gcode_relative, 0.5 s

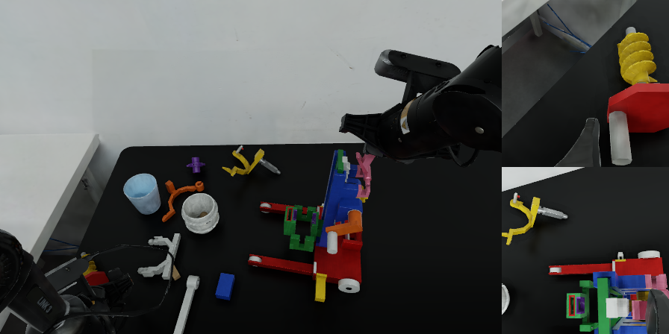R 351 -147 313, 58 4 -81, -21 -96 -19, 11. L 252 348 63, 62 45 -65, 59 -81 0, 75. Camera 20 25 635, 68 3 -73, -1 -100 -4

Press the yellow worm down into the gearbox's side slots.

T1 G91 G1 X0.3 Y-0.3 Z-2.2 A0.0 B0.0 C0.0 S0.0
T2 G91 G1 X0.0 Y0.0 Z0.0 A0.0 B0.0 C0.0 S76.0
